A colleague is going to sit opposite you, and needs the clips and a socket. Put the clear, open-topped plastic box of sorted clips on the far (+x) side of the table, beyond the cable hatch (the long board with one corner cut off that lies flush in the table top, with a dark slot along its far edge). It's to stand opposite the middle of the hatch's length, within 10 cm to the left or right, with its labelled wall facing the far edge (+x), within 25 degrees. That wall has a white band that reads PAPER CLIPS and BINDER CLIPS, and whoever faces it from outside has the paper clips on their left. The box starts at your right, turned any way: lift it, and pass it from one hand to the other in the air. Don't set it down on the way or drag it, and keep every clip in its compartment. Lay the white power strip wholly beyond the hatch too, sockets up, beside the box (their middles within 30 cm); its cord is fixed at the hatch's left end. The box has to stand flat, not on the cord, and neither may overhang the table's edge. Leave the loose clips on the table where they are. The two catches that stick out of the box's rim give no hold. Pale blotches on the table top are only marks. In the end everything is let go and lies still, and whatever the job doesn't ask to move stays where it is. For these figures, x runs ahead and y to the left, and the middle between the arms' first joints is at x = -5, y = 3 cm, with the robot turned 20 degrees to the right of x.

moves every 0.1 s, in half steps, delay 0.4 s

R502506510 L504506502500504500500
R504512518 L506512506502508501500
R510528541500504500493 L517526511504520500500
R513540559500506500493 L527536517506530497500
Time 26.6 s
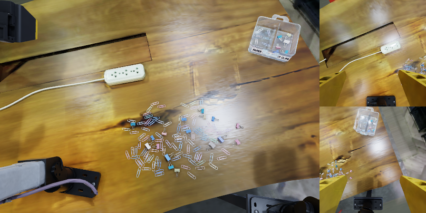C568 R597571290505590543598504481094 L416566320505587548599503483094

R509536546497506501500 L528524508506526497500
R508538545497508501493 L533520506507530495500
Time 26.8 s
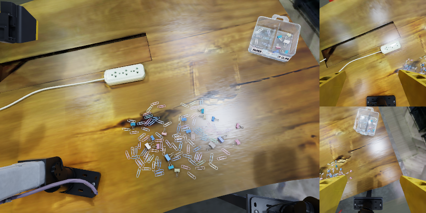C568 R597571291505590543598504481094 L416567320506588547599503483094

R511538556502510501493 L536522510512534495500
R512542563500510500500 L539528512510538494500
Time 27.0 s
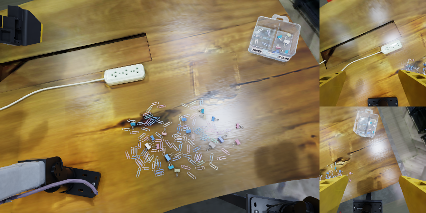C568 R598573295505590544598504481089 L416570322507588547598504480094

R512552563497510501493 L543532512508542493500
R512550566498510499493 L545532513511544492500
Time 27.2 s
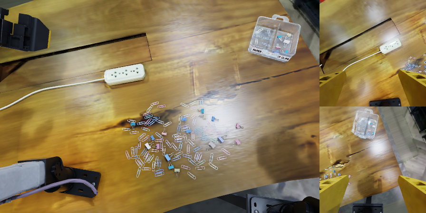C568 R599577299505590543598504480086 L417574323510588547596503474094

R512548563500510500500 L545532513509542491500
R512550563499512502493 L545536513506542492500
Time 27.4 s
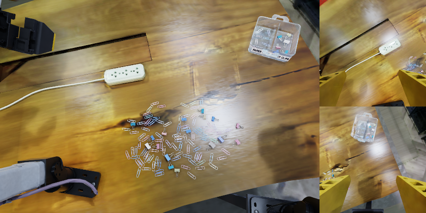C568 R600579304506589544598504478081 L419577325513587547594503467094

R511550565499512502493 L548536517506544492500
R511548565497510501500 L545540517506542492500
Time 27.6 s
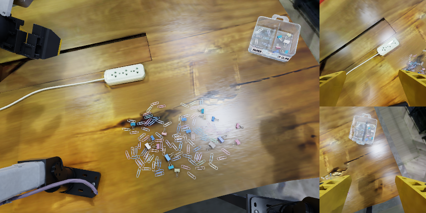C568 R601583310507590544597504477076 L421580327518586547591503459094

R511544567500510500493 L546542516507542490500
R514534576504512497493 L546540516507544490500
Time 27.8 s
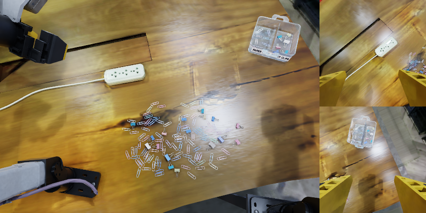C568 R603587315508589544597504475072 L423584328523585547587503451094

R514522576506510497500 L547538514506544489500
R513524577506510497493 L547540514506544489500
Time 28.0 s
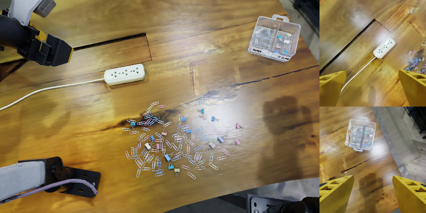C568 R604592320508590543596505473068 L426588330528584546582503443094

R517526579508510498493 L546540516506544489500
R515526578508510498500 L547538514506542489500
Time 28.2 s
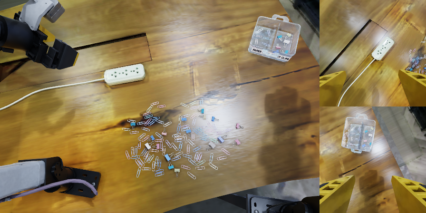C568 R604597325508591541596505471063 L428592332533583544577503436094

R514530576506512497493 L546538516507544488500
R512532579506512497494 L547540514507544488500
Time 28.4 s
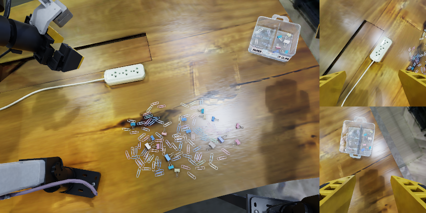C568 R606601330509591541595504470059 L430596334538583541571502429094

R512528575506510497500 L544536515507542488500
R513538568505510498500 L547540514507544488500
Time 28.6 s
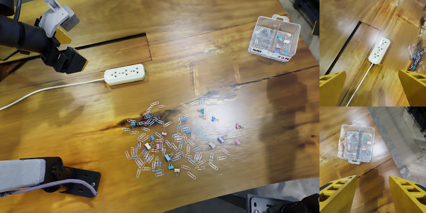C568 R607604336510590542595504468055 L433600336543582537564502423094

R513546564506510497500 L550542518508544486500
R510540553506510497500 L545532517508538486500
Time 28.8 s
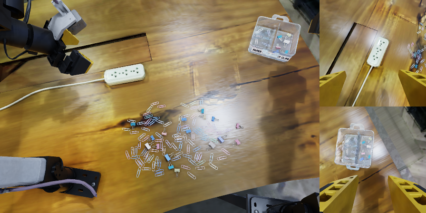C568 R608608342511590542594504466050 L435604338547582533556501417094

R505542541504510497500 L545534517509536487500
R506536535505508498500 L543530521512532486500
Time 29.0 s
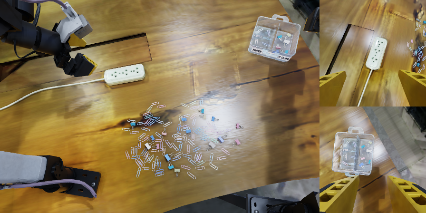C568 R609612347512590542593504465048 L438608340551581528548500412094

R505530532508508498500 L542528518511528488500
R503522524505506498500 L538524514508522489500
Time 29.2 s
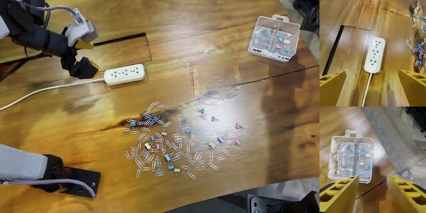C568 R610617351513590542593504463048 L440614340555580522539498408094

R501522512501506498500 L535518512508516489500
R498522508 L530516507506512489500
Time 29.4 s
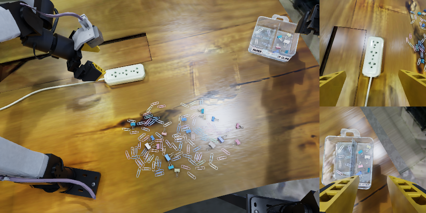C568 R611621353514590541592504461048 L443618341558579518532498405094

R498520508 L527516501501510489500
R498520508 L524518497498510490500
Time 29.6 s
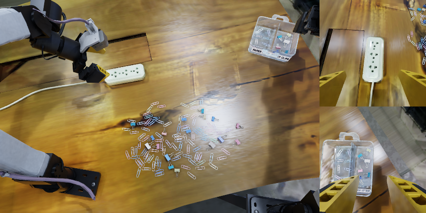C568 R611623355514589543592504461048 L445621343560579516527499404094

R496518507 L524514497498508490500
R497516505 L522512496500508491500
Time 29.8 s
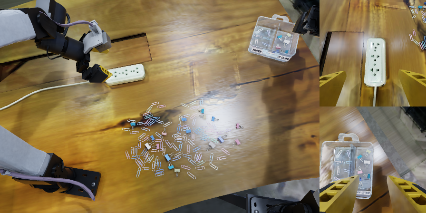C568 R612624356515589544591505460048 L447624344561578516523502403094

R495514504 L522512496500506491500
R495514504 L522514498499506493500
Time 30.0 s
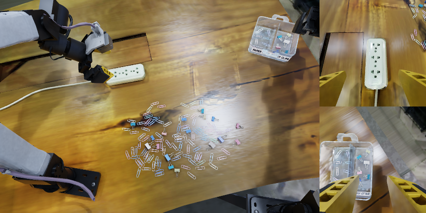C568 R612624356515589544591504459048 L448625345562577515522502402094

R495514504 L520510497498506492500
R495514504 L518504496498506492500
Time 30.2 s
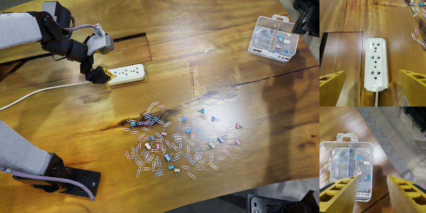C568 R612625357515589544591504459048 L448627345562577514521501402094

R495514504 L517498498500504491500
R495514504 L517496498500504491500
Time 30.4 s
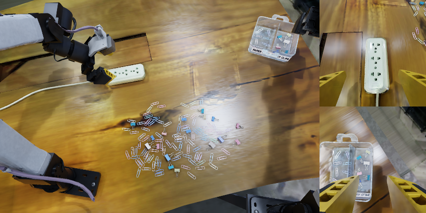C568 R612625357515589544591504459048 L449628345562577514520502402094

R496512503 L517496498500504491500
R497508501 L517496498499504493500
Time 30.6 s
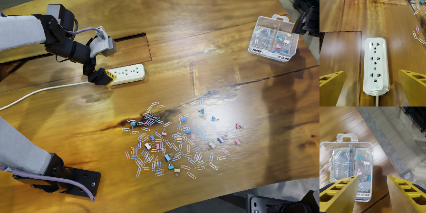C568 R612625357515589544591504459048 L449629345562577513519501402094

L517496498499504493500
L515496497499504493500
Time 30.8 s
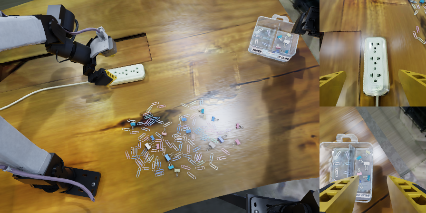C568 R612625357516588544591504459048 L449629345562577513519501402094

L514496499499504493500
L514496499499504493500
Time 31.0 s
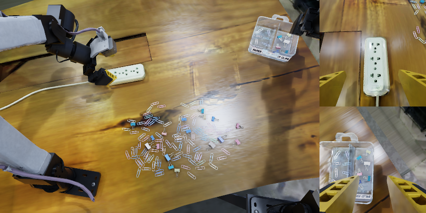C568 R611626357516589543591504459048 L449629345562577513519501402094

L514496499499504493500
L514496499499504493500
